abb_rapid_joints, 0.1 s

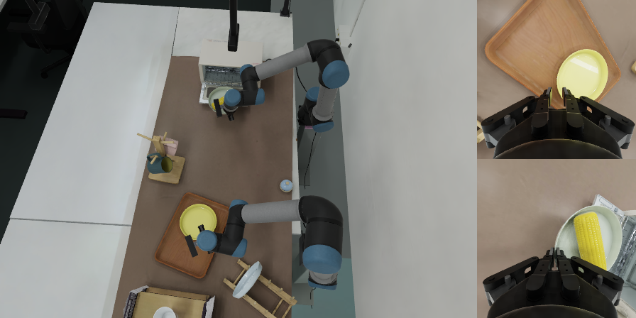R joints -167 -84 107 -115 -110 -7, 490 -260 118, 12 -33 -94, 31 -88 35, 4. L joints -187 -77 117 -139 -103 -35, 535 439 112, 13 -25 -96, 45 -85 28, 21. Camera 365 797 1663, 3 -45 -89, -100 -7 1
T_ROB_R: MoveAbsJ [-167.1,-84.3,106.9,-115.0,-110.4,-6.7], vmax, fine, tool0;
T_ROB_R: g_MoveTo 4.5;
T_ROB_L: MoveAbsJ [-186.6,-77.2,117.4,-139.4,-103.4,-35.3], vmax, fine, tool0;
T_ROB_L: g_MoveTo 21.2;

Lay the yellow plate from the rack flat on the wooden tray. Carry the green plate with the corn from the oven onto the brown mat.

T_ROB_R: MoveAbsJ [-160.3,-79.7,100.2,-109.8,-109.5,1.6], vmax, fine, tool0;
T_ROB_R: g_MoveTo 0.3;
T_ROB_L: g_MoveTo 21.1;
